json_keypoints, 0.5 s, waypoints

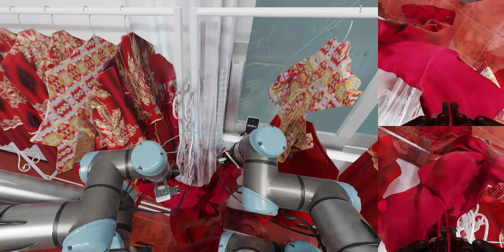R 337 -103 1286, 48 17 -86, -27 96 3, 6. L 266 143 1259, 41 9 -91, -29 96 -4, 6. Camera -112 -1 1853, 75 7 -65, 6 -100 -4
{"right": {"points": [278.5, -123.0, 1389.3, 340.1, -115.3, 1285.8, 333.2, -90.6, 1286.7]}, "left": {"points": [217.6, 132.7, 1367.9, 262.4, 155.8, 1258.2, 270.0, 131.1, 1259.2]}}

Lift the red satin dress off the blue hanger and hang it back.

{"right": {"points": [348.3, -23.4, 1377.1, 412.9, -16.0, 1275.7, 408.6, 3.5, 1276.4]}, "left": {"points": [295.7, 269.7, 1351.6, 349.7, 271.7, 1244.0, 355.0, 252.9, 1248.2]}}
